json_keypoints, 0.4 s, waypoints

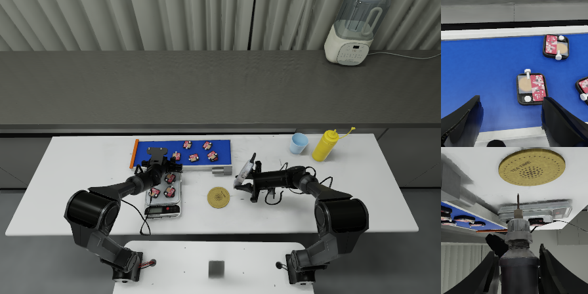R 264 -86 128, 16 84 -51, -98 18 0, 33. L 385 207 91, 77 -6 -64, -9 -100 -1, 50. Camera -133 -25 933, 57 1 -82, 1 -100 0
{"right": {"points": [245.0, -187.7, 189.1, 289.7, -91.1, 127.7, 237.9, -81.5, 127.7]}, "left": {"points": [293.3, 214.6, 167.8, 382.2, 172.0, 90.8, 388.5, 242.2, 91.5]}}

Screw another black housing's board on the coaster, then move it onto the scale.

{"right": {"points": [244.9, -187.7, 189.1, 277.6, -88.9, 127.8, 250.1, -83.7, 127.7]}, "left": {"points": [331.8, 182.7, 170.6, 423.3, 145.8, 93.5, 424.6, 217.4, 94.1]}}
